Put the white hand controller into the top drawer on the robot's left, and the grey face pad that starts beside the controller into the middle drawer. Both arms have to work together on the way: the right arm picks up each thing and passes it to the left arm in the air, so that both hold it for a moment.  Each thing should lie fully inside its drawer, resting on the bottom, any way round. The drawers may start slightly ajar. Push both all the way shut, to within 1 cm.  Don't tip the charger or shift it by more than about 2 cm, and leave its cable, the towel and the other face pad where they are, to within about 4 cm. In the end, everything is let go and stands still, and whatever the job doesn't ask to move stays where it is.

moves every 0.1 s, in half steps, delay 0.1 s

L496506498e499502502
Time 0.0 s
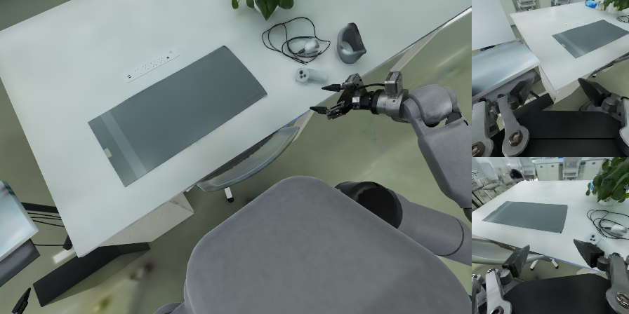C572 R566674360431558543553501585089e646636241 L356674219493559581600500509088e443651128

L489526495503498499500e500512504
L480554490e499524511
L476584486504496495500e498534514
L475608488506498492500e494544522
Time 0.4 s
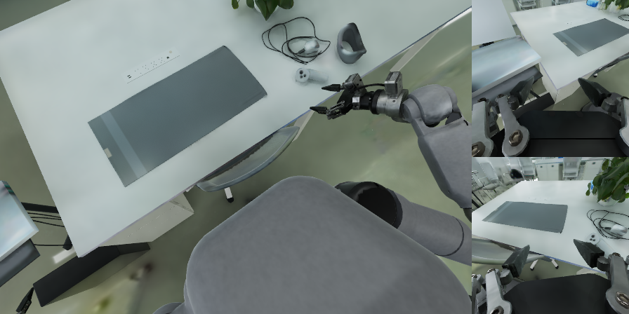C572 R566674360431558543553501585089e646636241 L354681218493558581600500509088e443654129

L478636491506498492500e493552528
L487654500504500491500e491556533
L502670510503502490500e487560540
L513678524503506490500e485560546
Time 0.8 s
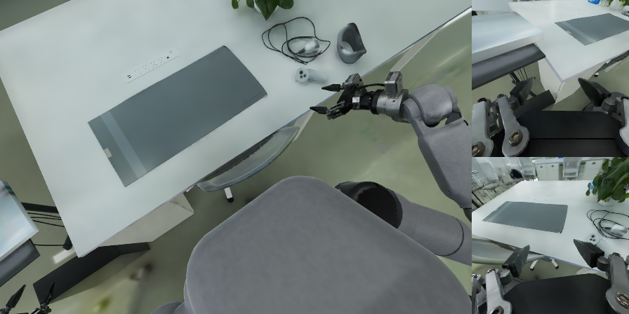C572 R566674360431558543553501585089e646636241 L351708217496556583600495508088e441663135

L530682534503510490500e480558550
L542676542500512491500e478554554
L553666548499516493500e477550556
L557648552497518496500e477544558
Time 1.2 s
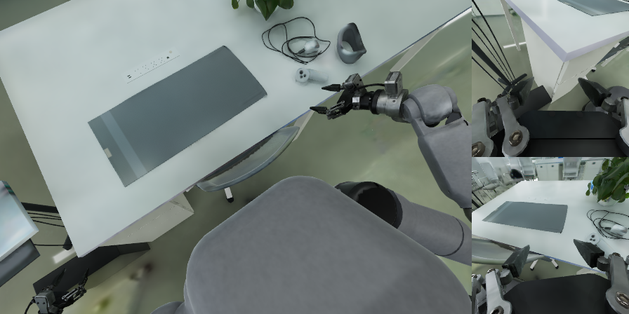C572 R566674360431558543553501585089e646636241 L357743224506555583600490500088e437674145

L559628548497518496500e478538554
L555606542497518496500e478530549
L546584533496516498500e480522541
L534560525497512501500e485516531
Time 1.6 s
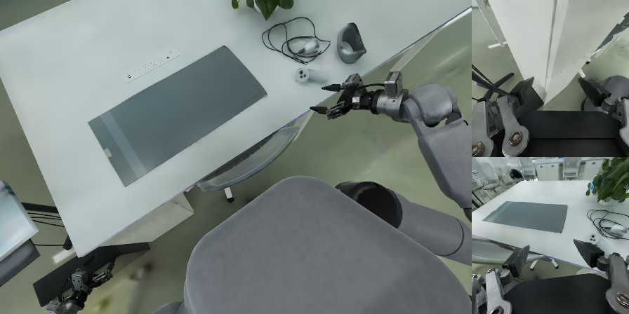C572 R566674360431558543553501585089e646636241 L368767233517557581599489487088e433681155

L522534515498508499500e491508518
L508514506e496504509
hold
hold
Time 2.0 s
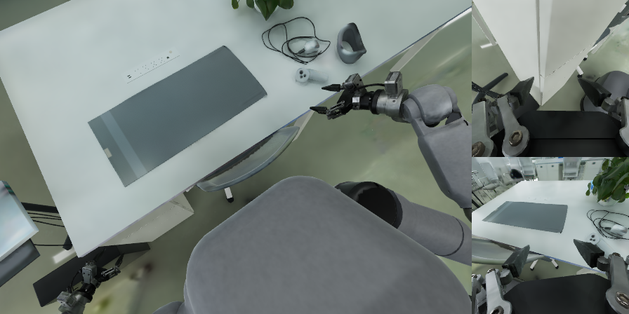C572 R566674360431558543553501585089e646636241 L372773236521557579598488482088e431683159

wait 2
R501502503e501500503
R502506510498498504500e505498513
R504514520495496506500e508496530
R508526530492496507500e511494545
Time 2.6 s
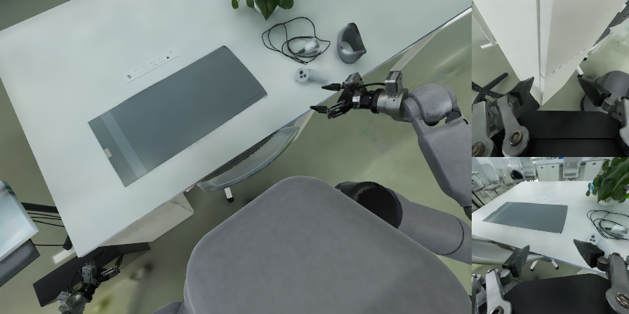C572 R567674361430557542553502585089e646636243 L372773236521557579598488482088e431683159

R512534539491494509500e514492558
R515544547489492510500e513488570
R522556555487494509500e511486583
R525566559487494509500e507484590
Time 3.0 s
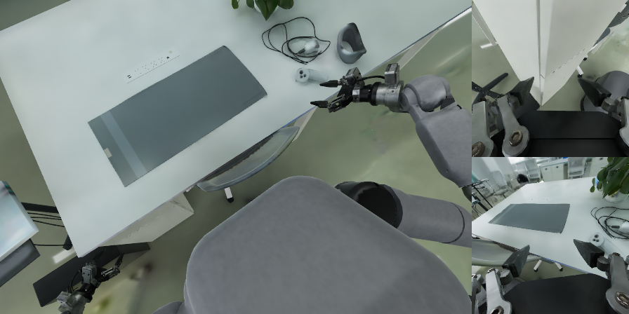C572 R569681369424555535548510587089e648634255 L372773236521557579598488482088e431683159

R530576561487494505500e504482597
R538584565487494500500e498482606
R544586566487494498500e491480611
R552586567491494496500e484478612
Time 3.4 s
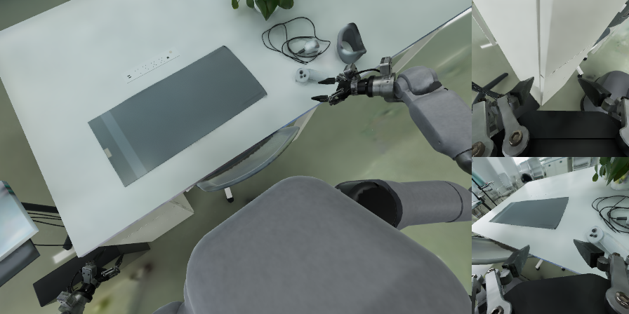C572 R574694381421554527543519588089e649631274 L372773236521557579598488482088e431683159

R559584566494494490500e476478610
R564578564494492484500e469478610
R567566563498492481500e462476606
R567550568501492479500e457476599
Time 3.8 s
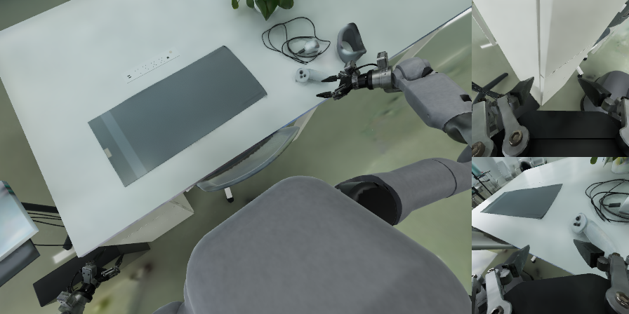C572 R585709394423560521539519590089e644626295 L372773236521557579598488482088e431683159

R569540564502490477500e453478593
R565524563505490476500e450480585
R561510563508490475500e452482572
R553500557509488478500e453486564
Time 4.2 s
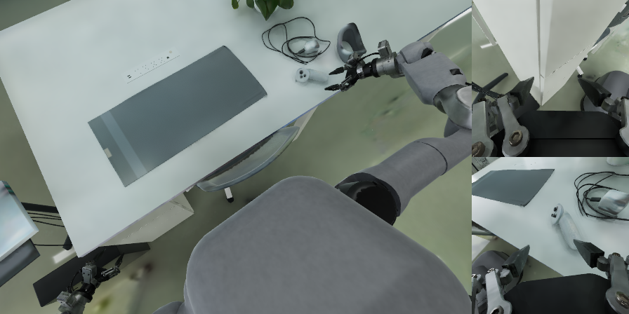C572 R597715407431571518535511593089e635622313 L372773236521557579598488482088e431683159

R542494551509490482500e455486556
R534486545508492484500e463486544
R526488533504494487500e472490531
R515492519503496493500e482496518
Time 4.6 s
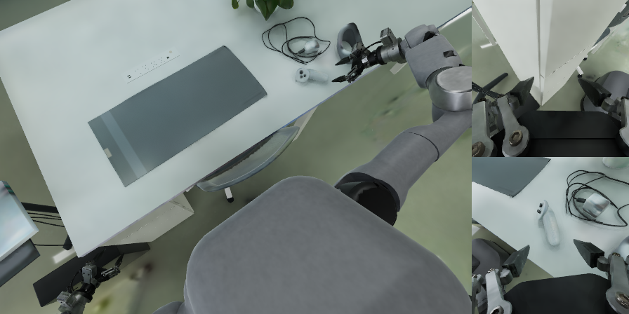C572 R605714416439577517529502596089e628620322 L372773236521557579598488482088e431683159

R507498508e494498508
hold
hold
hold
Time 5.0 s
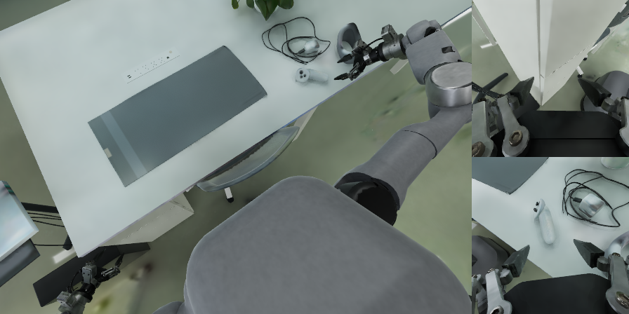C572 R607713418441579517528500596089e626619324 L372773236521557579598488482088e431683159

hold
R496500500 L502500501
R496504500 L501500503
R490510502 L502502505
R486514502 L503502508
R482518500 L505502513e495490493
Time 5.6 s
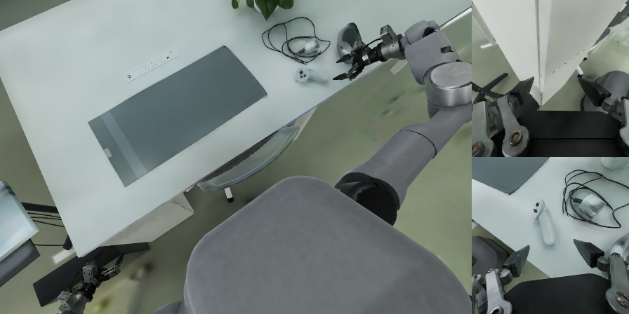C572 R605714418440578518528500596089e626619325 L372773236521557579598488482088e431683159

R482520500 L504502515e493488492
R482522500 L508504511
R483522498 L508502515
R490516497 L506500512
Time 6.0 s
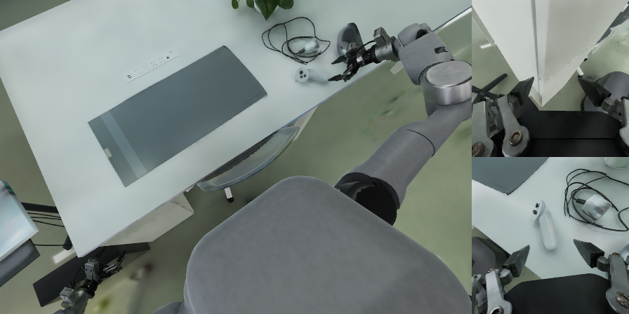C572 R601717419440578518528500596089e625619326 L373774239521557579598489482088e430682158

R492516498499500497494 L506502510
R491518500499500497494 L507502508
R489516499498500499495 L506502510e497492492
R494516499500500500493 L507502508e495490491
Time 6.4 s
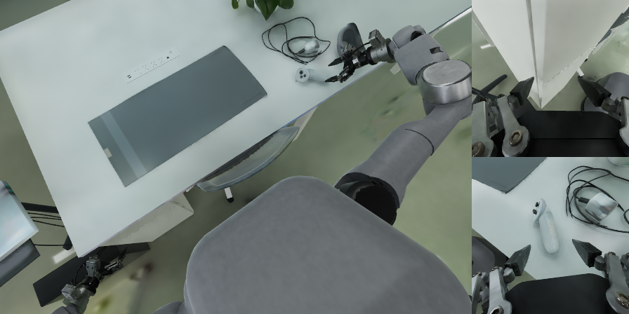C572 R599719419441579517528500596084e624620327 L374774242521557579598488482088e430682158

R498518499500500500495 L506502505
R498518499 L506500505
R500516500 L505498504
R500512500499500497494 L505500503
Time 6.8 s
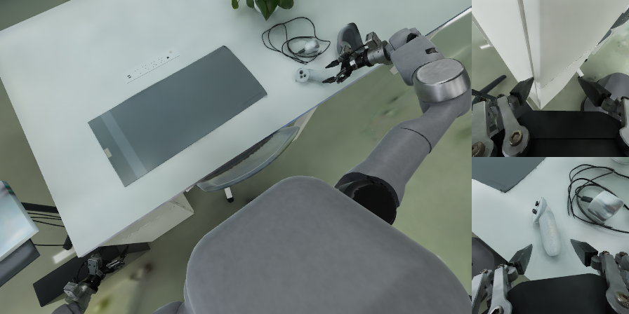C572 R598722419440578517528500596079e622620328 L375774243521557579598489482088e430681157

R500512500499500497494 L503500504
R498512499
R498514499 L503500504
R499512502 L503500504
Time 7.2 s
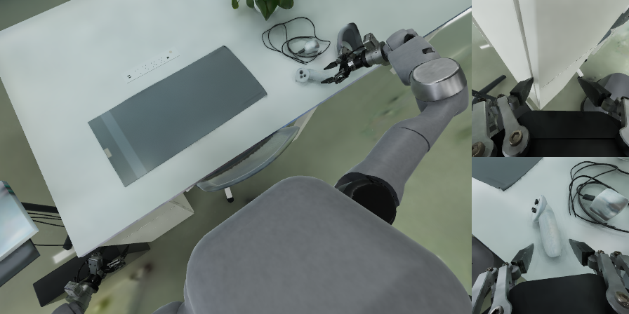C572 R597724419440579517527500596073e621621329 L376774243521557579598489482088e430681157

R502510501 L504500502
R502508501 L504502502
R500510500
R497510501 L504500502
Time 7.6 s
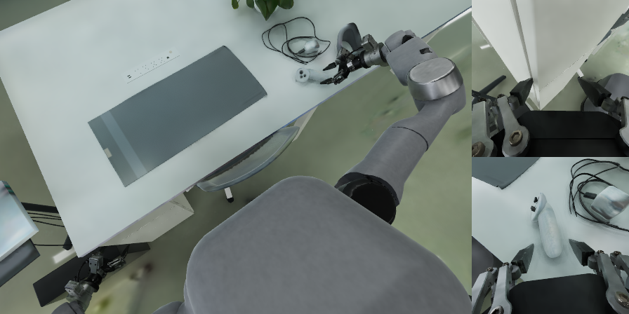C572 R597725419441579517528500596073e620621330 L376774244521557579598489482088e430681157

R497512501 L504500502e496492494
R499510502 L504500502
R499510502 L504502500
R499508502 L506502501
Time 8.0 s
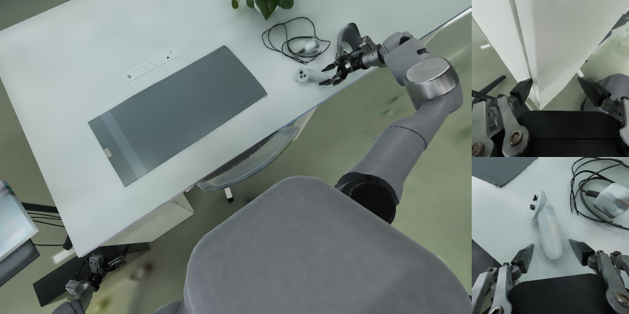C572 R596727419441579517527500596073e619622331 L376774245521557579598489482088e430681157

R499504502 L504500500
L504500500
L504500500
L504500500
L504500500
L504500500
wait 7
R500500500500500500460 L506500496
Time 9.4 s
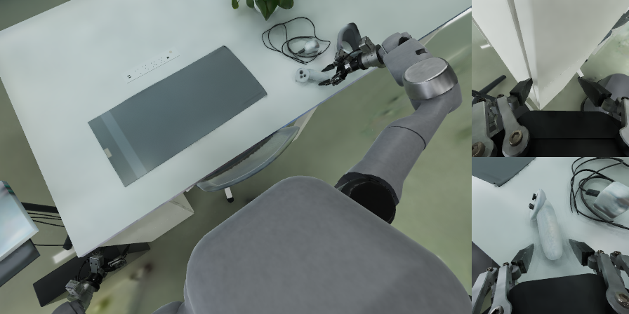C572 R596728420441579517528500596073e619622331 L376774244521557579598489482089e430680156

R500500500500500500460 L511500492
R500500500500500500460 L515500483
R500500500500500500460 L519500478
R500500500500500500464 L519500478
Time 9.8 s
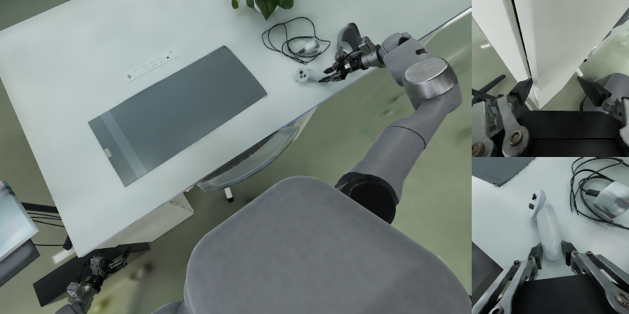C572 R596728420441579517528500596037e619622331 L378774242521557579598488483089e431680154

R500500500500500500464 L519500478
R500500500500500500464 L520500476
L521500475
L519500478498500499500
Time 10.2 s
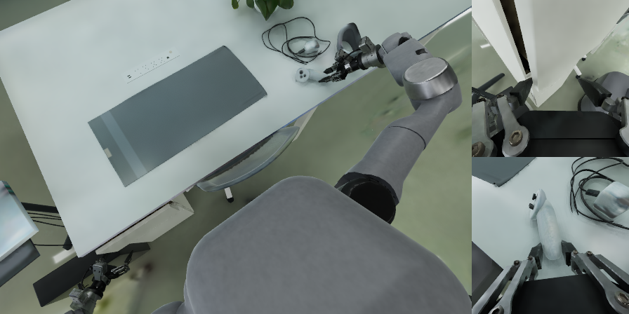C572 R596728420441579517528500596037e619622331 L381774237521557579598488483089e433678151

L519500480
L519500478
L521500475499500497500
L521500475
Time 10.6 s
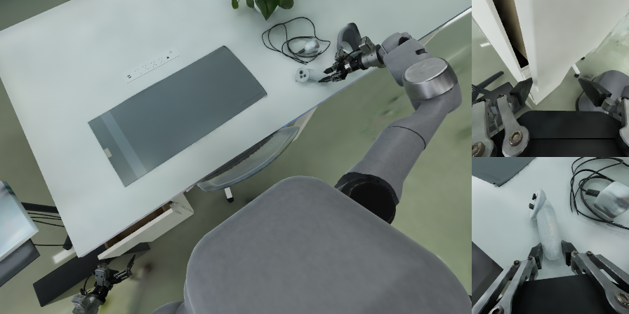C572 R596728420441579517528500596037e619622331 L384774233520558579598488484089e436676147

L514500485
L514500485
L519500480
L521500475498500499500
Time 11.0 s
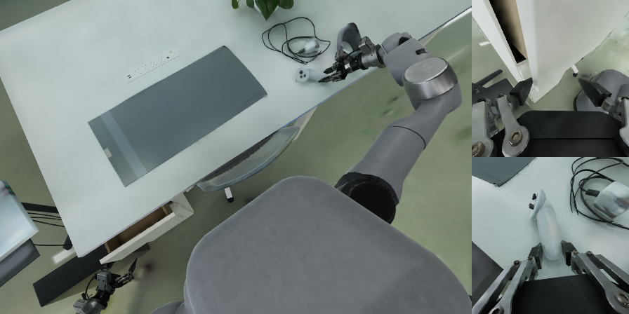C572 R596728420441579517528500596037e619622331 L387774229521558579598487484089e437674145

L521500475
L514500485
L514500485501500498500
L518500482
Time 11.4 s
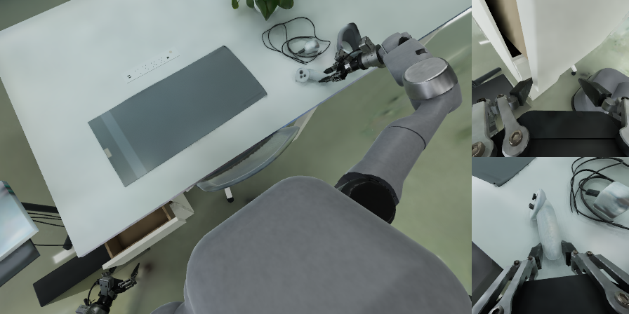C572 R596728420441579517528500596037e619622331 L390774225521559578598487484089e440672142

L521500475499498497500
Re493494505 L522500473
Re493492505 L514500485
L514500485
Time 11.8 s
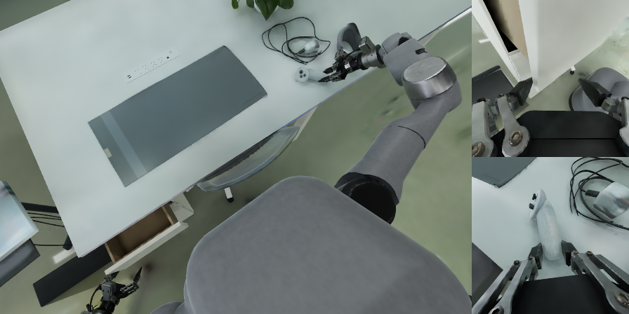C572 R596728420441579517528500596037e618622332 L393774221520559578598485485089e442671139

R501498498 L516500481
R501496498 L521500475
R501494498 L521500475499500497500
R502496501 L514500485
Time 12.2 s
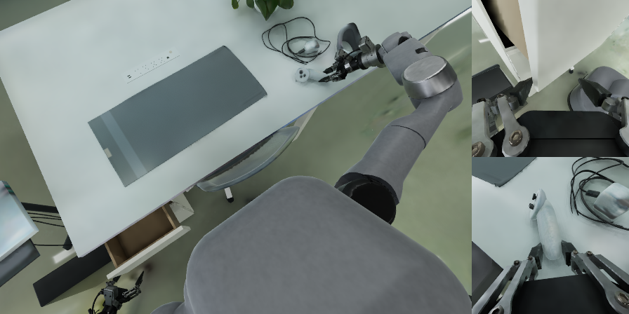C572 R596727420441579517527500596037e618621332 L395774217520559578598485486089e444669137

R500494500 L514500485
R501490498 L518500482
R501486498 L521500475498498499500
R500486500 L521500475
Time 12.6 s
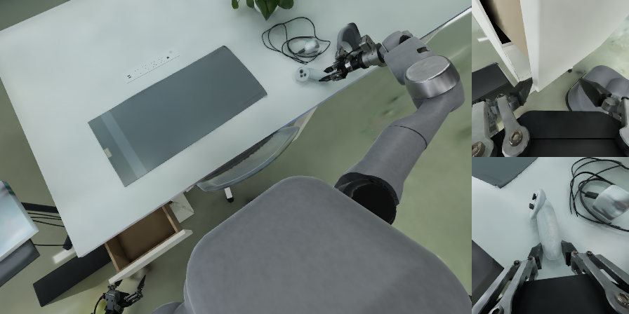C572 R596726420441579517528500596037e619621331 L398774213521559578598484486089e445667135

R498492499 L514500485
R497492496 L514500485
R500490496 L518500482
R499486497 L521500475499500497500
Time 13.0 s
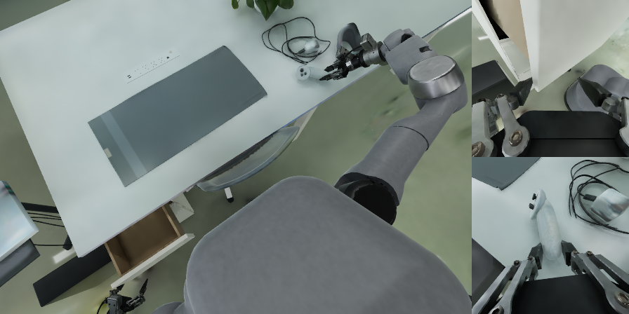C572 R596724420441579517528500596037e620620330 L400774209520560578598484487089e447666133

R498484499 L521500475
R496490498 L515500483
R495488497 L511498481
R495488493 L511498477
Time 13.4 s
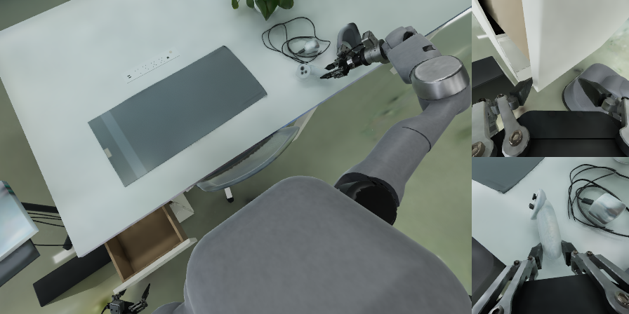C572 R595722420441579517528500596037e621619329 L403773205520560577598483487089e449664132

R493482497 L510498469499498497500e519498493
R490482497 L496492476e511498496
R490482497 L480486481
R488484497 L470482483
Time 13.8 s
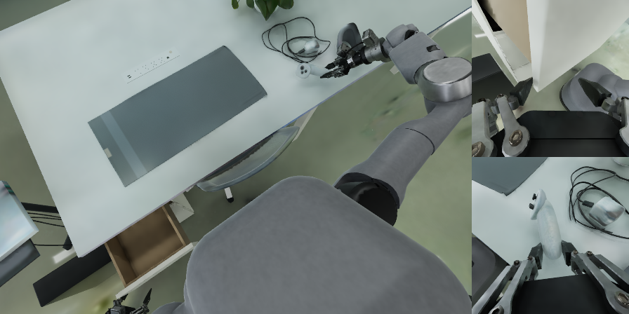C572 R594719419441579517527500596037e624618327 L405772201522560577597481487089e451663131

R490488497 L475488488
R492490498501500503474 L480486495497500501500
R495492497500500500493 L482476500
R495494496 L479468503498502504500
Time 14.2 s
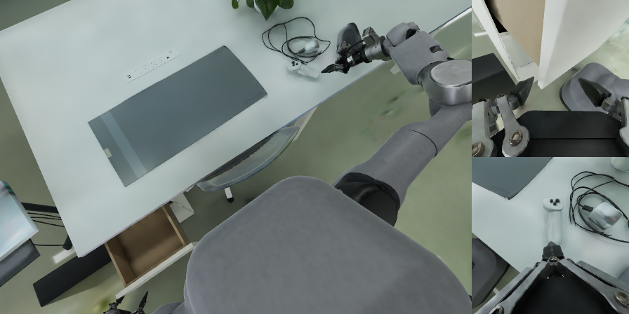C572 R593717419441579517527500596000e625618325 L402769199522560577597481487088e450662130

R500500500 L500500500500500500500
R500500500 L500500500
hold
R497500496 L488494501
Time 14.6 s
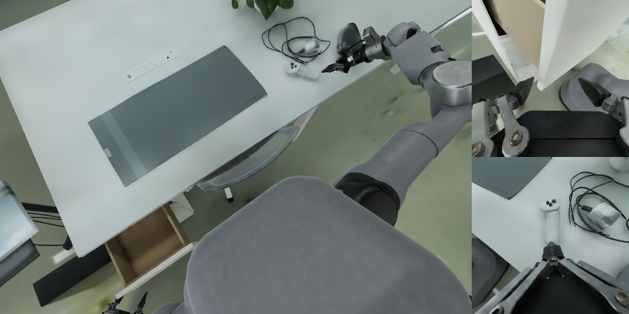C572 R593716419441579518528499596000e626618324 L403767200523560576597480486088e449660130

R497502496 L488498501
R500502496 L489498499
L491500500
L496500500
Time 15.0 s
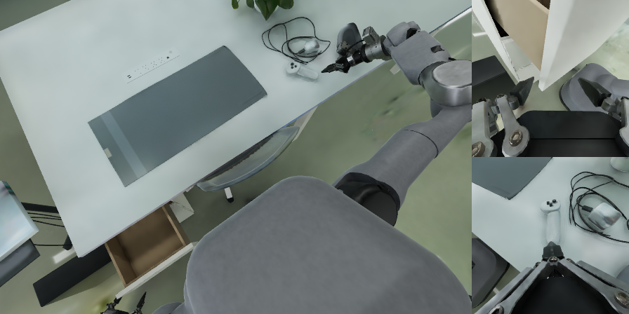C572 R593716419441579517528500596000e626617324 L402767200523560576597480486088e449660129

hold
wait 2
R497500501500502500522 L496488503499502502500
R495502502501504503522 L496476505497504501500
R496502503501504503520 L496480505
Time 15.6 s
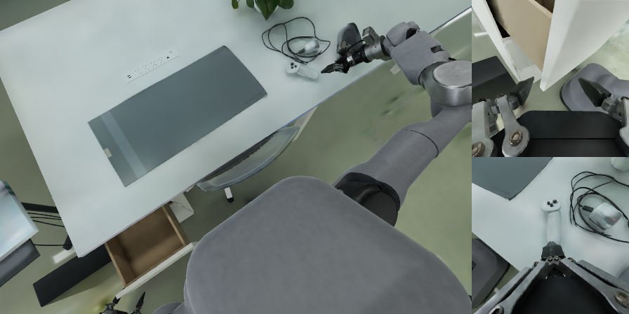C572 R593716418441579517528500596009e626617324 L401765200523561576597481486088e449659129

R499502502501504503530 L497480505
R498502504503504504524 L498476504500502500500
R496502503503506504518 L497470505497504501500e486468491
R496502505503506504506 L497470505e484466492
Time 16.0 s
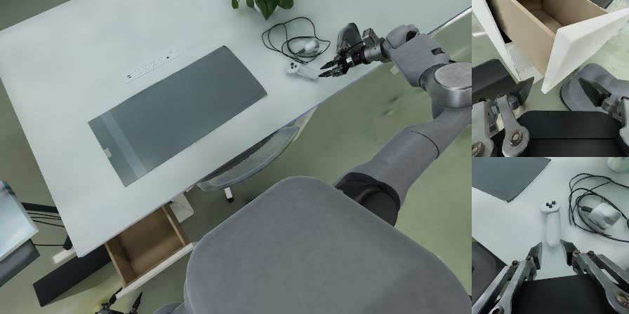C572 R592717419440577520531500595042e627618323 L400761201524562575597481485088e448655128

R493500505502506505500 L500472504498504499500
R496498505500506504500 L501478503
R499502502501504503523 L497476505500504500500
R497500505503504504523 L497474505497504501500
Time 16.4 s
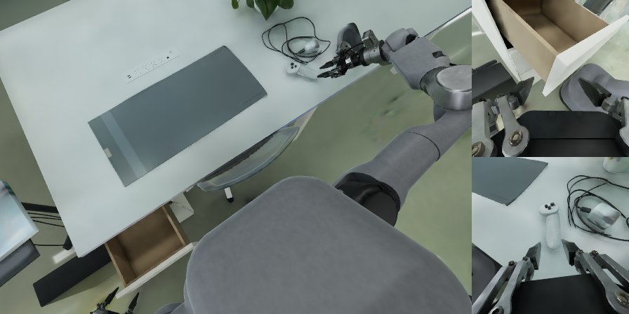C572 R591717419439576522534500594048e628618322 L399756202525562574597481484088e446650126

R496500505503506504517 L497470505
R496502503501506503506 L497470505500504500500
R495500502502506505500 L497470505500504500500e488474497
R493498505502506505500 L495470506497504501500e488470497
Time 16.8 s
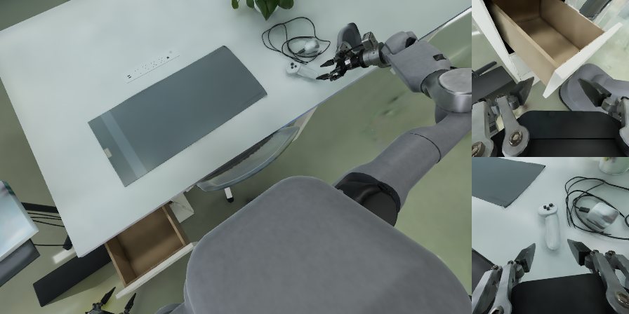C572 R590717420438574525537500593067e629619321 L398750203526563573596481482088e445646126

R496502503 L498474504
R496502505501504503500 L497474505498504499500
R496502505 L499472506
R496504503501504503500 L497470507499504502500
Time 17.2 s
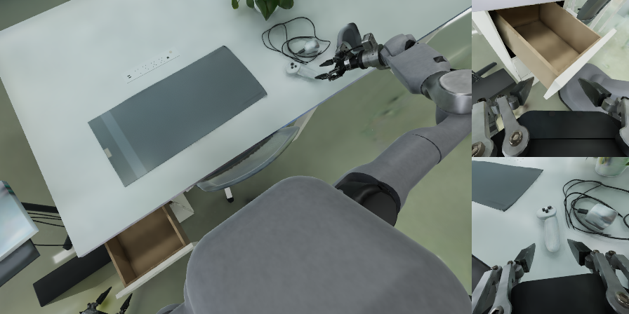C572 R589718420436572527540500592068e630619320 L397745204528564571596481480088e444642125

R496504505 L497470505
R496504503501504503500 L497470505497504501500e490472497
R496504503 L497470505e487470498
R497506501501504503500 L498472504498504499500
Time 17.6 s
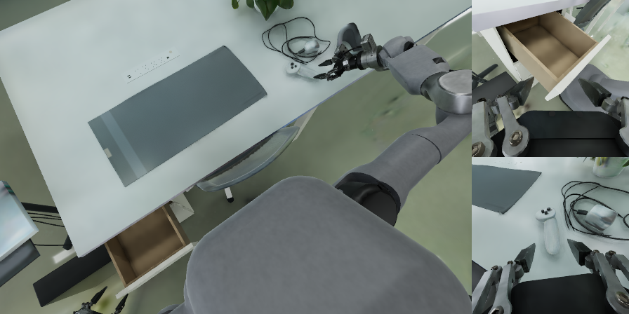C572 R588718421436571529542500591068e630619320 L396739205528565570596481479088e443638124

R499508502 L499474502
R497510501 L497472505497504501500
R496510503 L497472507
R496508505 L497472505
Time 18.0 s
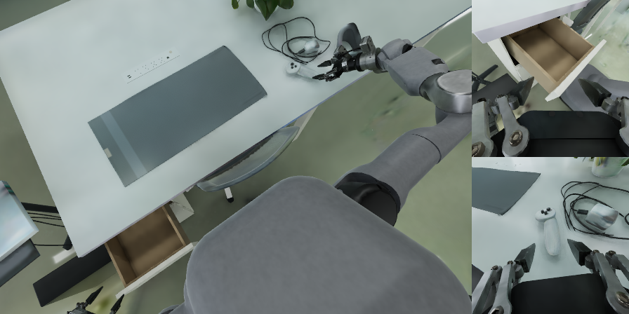C572 R587719421435570530543501590068e630619320 L395733206530566569596481477088e442635124

R498508504 L498474504498504499500e488476501
R498508504 L498476504e486474502
R498506504 L499488502
R497508505 L500490500
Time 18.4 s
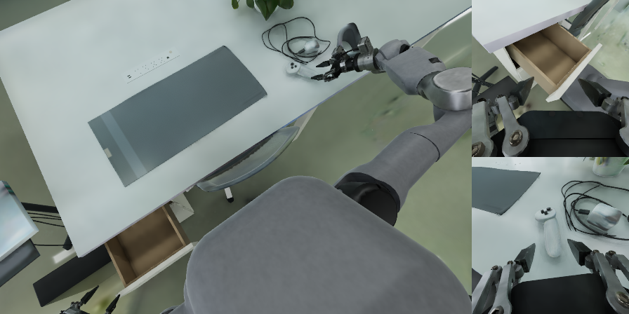C572 R586720422435570530543501590068e628619322 L394728207531567568595481476088e441632124

R496512505 L499486502498502499500
R496516505 L498482504
R496514503 L500486504e492480503
R498514504 L502492501e490478502
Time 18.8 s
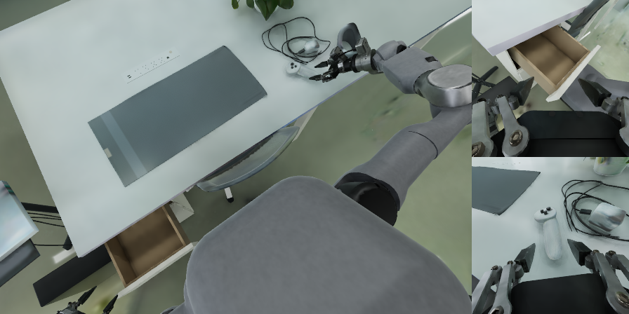C572 R585722422435570530543501590068e626619324 L393726207531567567595480476088e441630124

R498512504 L504498497
R498512504
R498512504
R498512504
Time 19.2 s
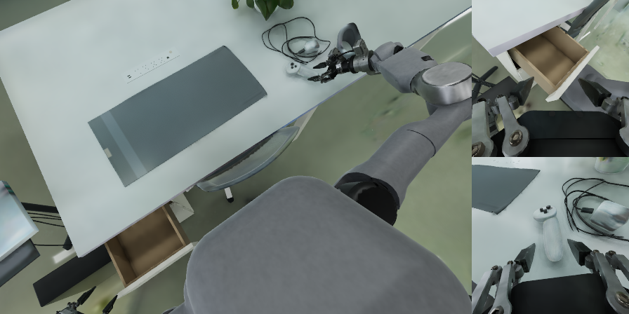C572 R584724423435570530543501590068e625619326 L393725207532567567595480475088e439628125

R498508504 Le492484503
R498508504 Le489482504
R498508504
R498510504
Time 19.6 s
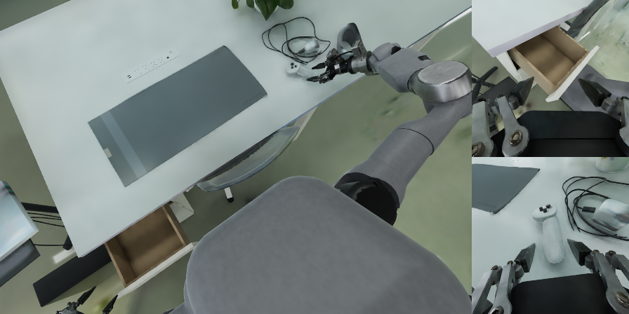C572 R583725423435570530543501590068e623619327 L394725207532567567595480475088e439626125

R498510504
R497510505
R498508504
R498508504 Le491486505
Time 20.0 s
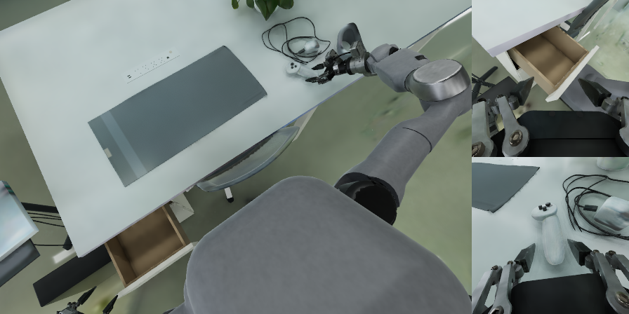C572 R583727423435570530543501590068e622619328 L394725207532567567595480475088e438626125

R498508504 Le489484504
R498506504
R498502504
R500498504
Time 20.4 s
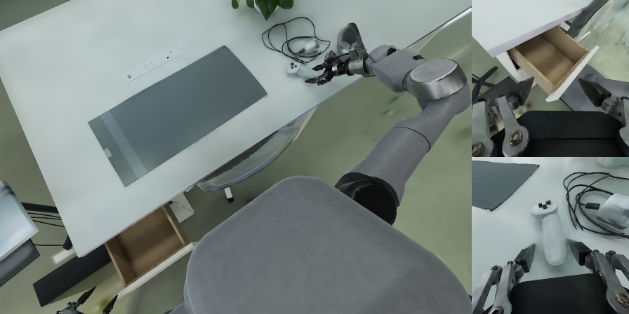C572 R582729423435570530543501590068e621620329 L394725207532567567595480475088e437624125

R500498504
R500498504
hold
hold
hold
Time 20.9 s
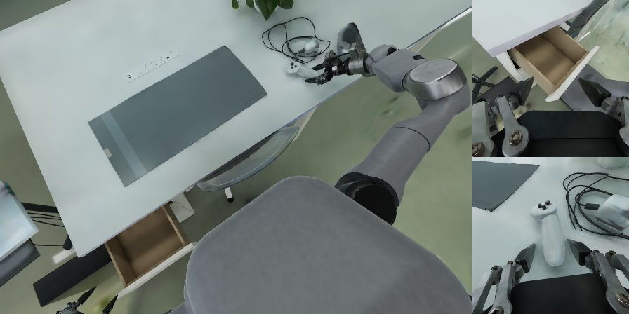C572 R582728424435570530543501590068e621620329 L394725207532567567595480475088e437624125

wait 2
R499498502
R500496504
R499494506502500501486
R498494504502500501485
R500498500500500500460
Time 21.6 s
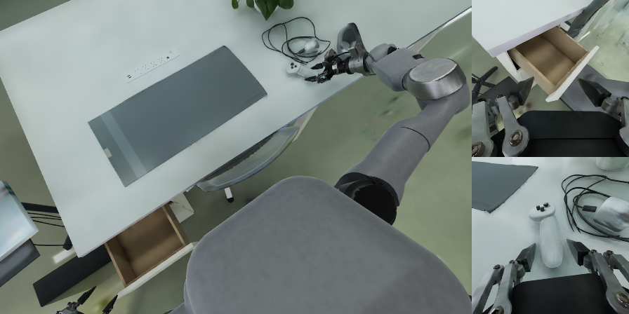C572 R582728425435570531543500590061e621620330 L394725207532567567595480475088e437624125

R500500500500500500460
R501500498500500500460
R501500498500500500460
R501500498500500500460
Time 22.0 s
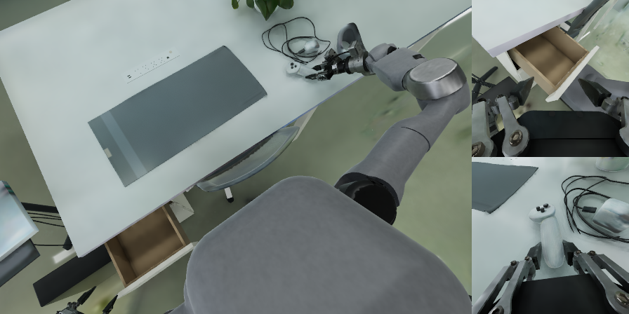C572 R582727425435570531543500590042e621620329 L394725207532567567595480475088e437624125

R503500499500500500460
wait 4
R500496500
R500494500
R498484499
